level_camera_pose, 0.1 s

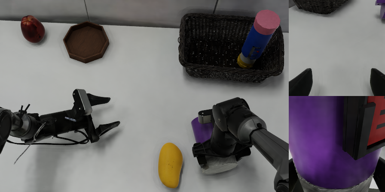R 191 890 222, 5 97 -22, 98 -1 18, 89. L -94 907 361, 86 38 35, 37 1 -93, 70. Camera 951, 0 91 41, 100 0 0
R548723305505597478598499518089 L476727340586538535537501407070

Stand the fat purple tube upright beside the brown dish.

R547716306504598480598500518077 L476727340585539535537501407070
